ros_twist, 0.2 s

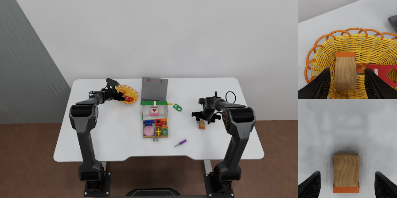R 324 -283 36, -1 -1 -100, -14 -99 1, 57. L 508 238 70, 64 -31 -70, -44 -90 0, 42. Camera -156 42 1027, 54 0 -84, 1 -100 0

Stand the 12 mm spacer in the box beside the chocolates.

right_twist: {linear: {x: -0.003, y: 0.005, z: -0.051}, angular: {x: 0.02, y: 0.00, z: 0.02}}
right_gripper: {position: 0.057}
left_twist: {linear: {x: 0.000, y: 0.000, z: 0.000}, angular: {x: 0.00, y: 0.00, z: 0.00}}
left_gripper: {position: 0.043}
